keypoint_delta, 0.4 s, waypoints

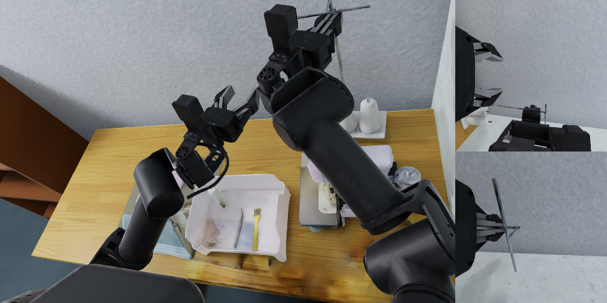R 53 423 575, 65 4 76, 76 2 -65, 7. L -172 491 518, 51 7 85, 86 0 -52, 64. Camera 823, -32 76 56, 92 39 0

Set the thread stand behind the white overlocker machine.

R505529500507499493496498501 L500499500503500497496500502
